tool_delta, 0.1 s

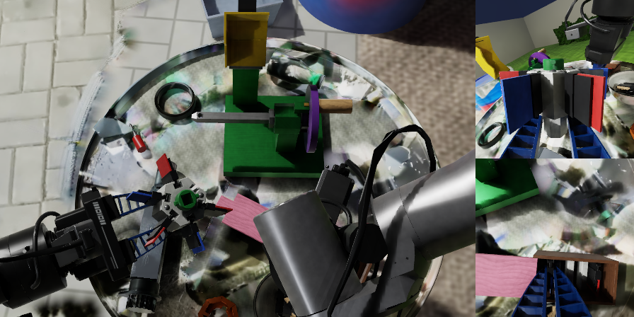R 104 753 192, 14 94 33, 93 0 -37, 9. L -92 681 225, 91 9 41, 37 26 -89, 30. Camera 797, 0 91 41, 100 0 0

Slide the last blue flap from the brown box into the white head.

R510499476500501500491 L500500500500500500470
